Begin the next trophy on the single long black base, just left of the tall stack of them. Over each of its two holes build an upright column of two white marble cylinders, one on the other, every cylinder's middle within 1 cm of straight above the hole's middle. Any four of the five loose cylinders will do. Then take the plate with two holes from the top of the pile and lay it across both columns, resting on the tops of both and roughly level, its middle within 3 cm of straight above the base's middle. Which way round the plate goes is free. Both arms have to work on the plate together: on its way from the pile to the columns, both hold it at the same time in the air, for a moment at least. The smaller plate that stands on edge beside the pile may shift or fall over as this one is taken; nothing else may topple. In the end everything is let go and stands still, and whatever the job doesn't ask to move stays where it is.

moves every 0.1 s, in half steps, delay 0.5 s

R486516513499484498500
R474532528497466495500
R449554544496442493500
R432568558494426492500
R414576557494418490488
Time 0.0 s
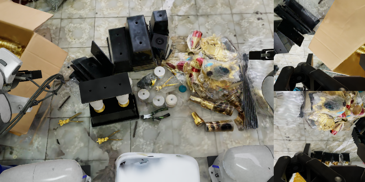C569 R604685355496587550400499494089e600644205 L399689339498588548400502492088e426645191

R407578553494416490488
R385578533495416488491
R369576516495416488500
R354568489495414488500
R345560466496414491500
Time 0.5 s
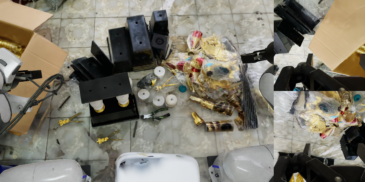C569 R597692359487588545406502467087e607639210 L399689339498588548400502492088e426645191

R345564454496414491500
R347574446496412493500
R356594450496416493500
R364610459495420495500
R377626471496424493500
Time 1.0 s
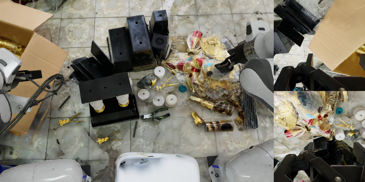C569 R574708361474592528436505423076e621630228 L399689339498588548400502492088e426645191

R387638482496426493500
R398650493496428491500
R406658503496428491500
R418658513498442491500
R430658520501456490500
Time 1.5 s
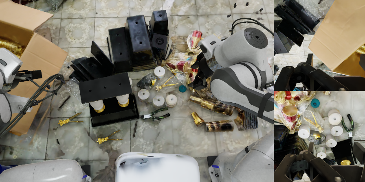C569 R546723349470595509485504401076e623624247 L399689339498588548400502492088e426645191

R450634526505474491500
R465608528506484491500
R479566530508492494500
R486532527507496498500
R489506524506498502500
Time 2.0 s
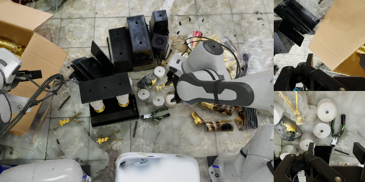C569 R528750342472595491528499404076e604618273 L399689339498588548400502492088e426645191

R489494518505498504500
R490492514505500505500
R491492512
R494494509
R496496505
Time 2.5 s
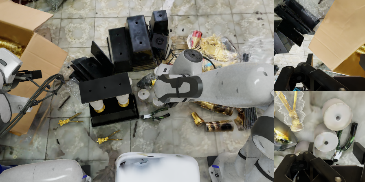C569 R524767343478597489536497407076e579620282 L399689339498588548400502492088e426645191

R498498501
hold
hold
hold
R497510497
